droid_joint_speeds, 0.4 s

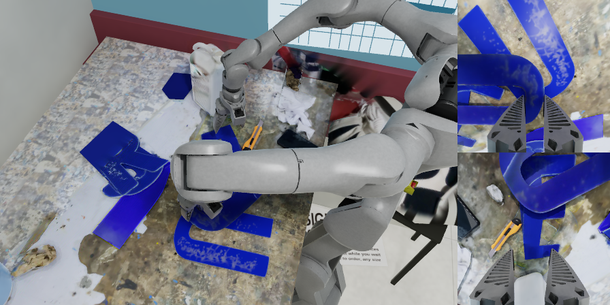R joints 8 -16 -127 -72 7 -3 56, 571 -91 84, 12 -8 -99, 60 80 1, 93. L joints -23 46 151 -103 45 -21 -26, 461 258 53, 17 -4 -99, 17 99 -1, 49. Camera -1 708 1210, 35 -49 -79, -81 -59 1

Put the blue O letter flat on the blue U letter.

[-0.08, 0.05, -0.01, 0.12, -0.02, 0.03, -0.04, 0.22, -0.08, 0.04, 0.13, 0.04, 0.43, -0.14, 0.33, 0.68]
